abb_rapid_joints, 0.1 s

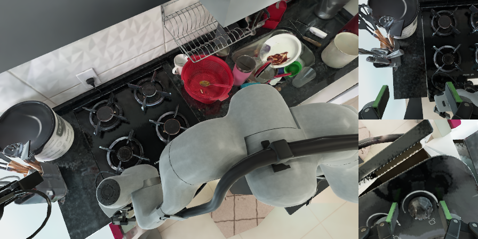R joints 59 45 9 -103 -13 147 -72, 244 185 9, 1 -1 -100, 50 87 0, 65. L joints -5 -61 -9 -161 -4 126 -6, 346 336 430, 44 -1 -90, -2 -100 0, 85. Camera 139 24 904, 30 -18 -93, -52 -86 0
T_ROB_R: MoveAbsJ [59.2,45.4,8.9,-103.0,-12.8,147.3,-71.7], vmax, fine, tool0;
T_ROB_R: g_MoveTo 65.3;
T_ROB_L: MoveAbsJ [-5.1,-61.4,-8.9,-161.2,-4.0,126.3,-6.3], vmax, fine, tool0;
T_ROB_L: g_MoveTo 85.1;

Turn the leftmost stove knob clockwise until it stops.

T_ROB_R: MoveAbsJ [58.6,46.1,9.4,-102.1,-12.6,146.9,-73.7], vmax, fine, tool0;
T_ROB_R: g_MoveTo 65.0;
T_ROB_L: g_MoveTo 85.0;
